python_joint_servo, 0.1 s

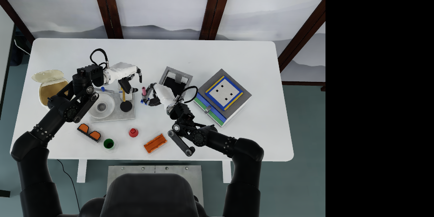R joints 66 -10 3 72 -52 -26 -26, 506 23 145, 13 93 -34, 99 -13 1, 21, tips -55 126 176, -62 173 194, -61 125 142, -81 131 131, -100 135 121. L joints -77 21 -26 -59 75 -36 9, 513 41 231, -26 -66 -71, 92 -38 1, 29, tips 44 109 194, 51 167 207, 49 121 147, 71 121 140, 92 120 134. Camera 59 -41 1165, 36 -1 -93, 0 -100 1
right.servo_j([1.157, -0.181, 0.054, 1.262, -0.904, -0.446, -0.462])
right.gripper.move(0.021)
right.move_thumb(-0.055, 0.126, 0.176)
right.move_index(-0.062, 0.173, 0.194)
right.move_middle(-0.061, 0.125, 0.142)
right.move_ring(-0.081, 0.131, 0.131)
right.move_little(-0.100, 0.135, 0.121)
left.servo_j([-1.348, 0.364, -0.453, -1.025, 1.304, -0.623, 0.160])
left.gripper.move(0.029)
left.move_thumb(0.044, 0.109, 0.194)
left.move_index(0.051, 0.167, 0.207)
left.move_middle(0.049, 0.121, 0.147)
left.move_ring(0.071, 0.121, 0.140)
left.move_little(0.092, 0.120, 0.134)

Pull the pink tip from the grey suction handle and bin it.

right.gripper.move(0.000)
left.servo_j([-1.337, 0.350, -0.449, -1.035, 1.304, -0.604, 0.178])
left.gripper.move(0.035)
left.move_thumb(0.044, 0.110, 0.194)
